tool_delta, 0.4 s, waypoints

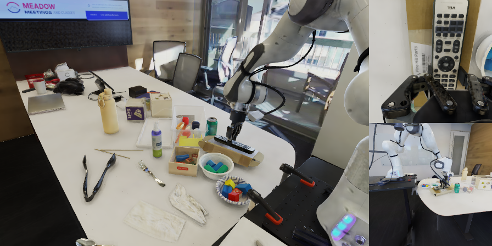R 248 569 896, -14 98 -16, -58 -21 -79, 51. Camera 648, 1 46 89, 100 -2 0

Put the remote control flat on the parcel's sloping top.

R497498501502500499460
